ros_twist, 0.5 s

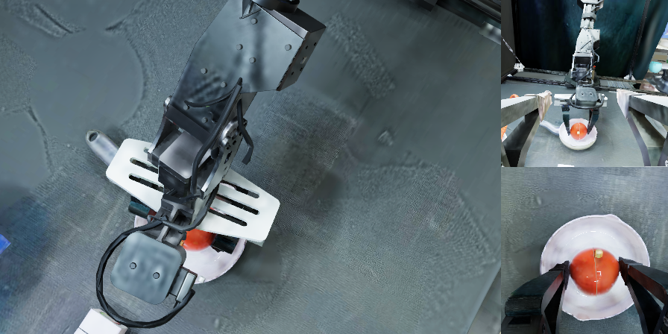R 2 -37 33, -5 33 -94, 99 14 0, 51. L 7 183 264, 1 -100 4, -99 -1 11, 64. Camera -85 -2 713, 10 -18 -98, -85 -52 1

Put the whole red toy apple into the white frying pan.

right_twist: {linear: {x: -0.002, y: 0.007, z: 0.044}, angular: {x: 0.09, y: 0.01, z: -0.01}}
right_gripper: {position: 0.064}
left_twist: {linear: {x: 0.000, y: 0.000, z: 0.000}, angular: {x: 0.00, y: 0.00, z: 0.00}}
left_gripper: {position: 0.064}
